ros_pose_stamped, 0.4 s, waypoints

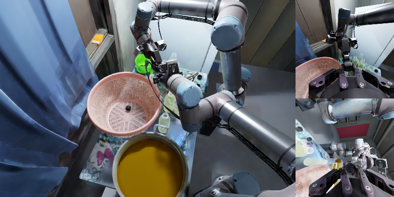R 434 -84 365, -60 78 -18, -8 17 98, 32. L 427 -76 369, 41 -71 -57, -87 -50 0, 32. Camera 356 505 1036, 13 -53 -84, -97 -24 0
right_pose: {position: {x: 0.4342, y: -0.0845, z: 0.3652}, orientation: {x: 0.236, y: -0.732, z: -0.601, w: 0.218}}
right_gripper: {position: 0.0318}
left_pose: {position: {x: 0.4272, y: -0.0756, z: 0.3691}, orientation: {x: 0.766, y: -0.445, z: 0.402, w: 0.233}}
left_gripper: {position: 0.0316}

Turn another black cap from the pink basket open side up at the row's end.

right_pose: {position: {x: 0.4307, y: -0.1103, z: 0.3506}, orientation: {x: 0.240, y: -0.732, z: -0.599, w: 0.216}}
right_gripper: {position: 0.0002}
left_pose: {position: {x: 0.4099, y: -0.0350, z: 0.3862}, orientation: {x: 0.766, y: -0.446, z: 0.401, w: 0.233}}
left_gripper: {position: 0.0519}
